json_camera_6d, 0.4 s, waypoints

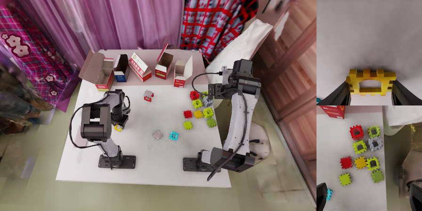R 288 -56 766, 1 3 100, 100 2 -1, 98. L -236 122 986, -11 68 72, 93 32 -17, 50. Camera 944, 0 -47 -88
{"right": {"position": [0.288, -0.056, 0.766], "rotation": [0.018, -0.999, 0.026, 1.000, 0.018, -0.008], "gripper": 0.098}, "left": {"position": [-0.236, 0.122, 0.986], "rotation": [0.350, -0.656, 0.668, 0.931, 0.325, -0.169], "gripper": 0.050}}

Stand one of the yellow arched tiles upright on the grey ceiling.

{"right": {"position": [0.288, -0.056, 0.766], "rotation": [0.018, -0.999, 0.026, 1.000, 0.018, -0.008], "gripper": 0.098}, "left": {"position": [-0.236, 0.118, 0.979], "rotation": [0.353, -0.670, 0.653, 0.931, 0.324, -0.170], "gripper": 0.047}}
